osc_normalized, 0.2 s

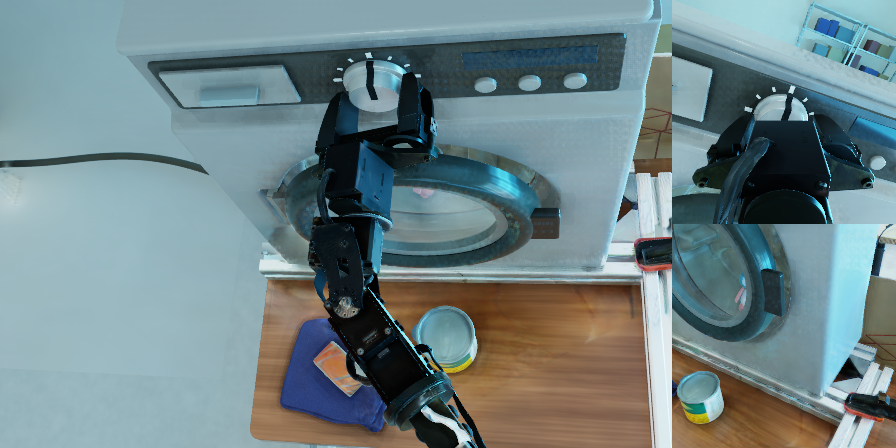R 298 120 431, 100 0 0, 0 -94 33, 49. Camera -1 -5 939, 36 26 -90, 11 -97 -23

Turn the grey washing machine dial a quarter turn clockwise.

[0.002, 0.004, 0.000, 0.000, 0.000, 0.000, -1.00]
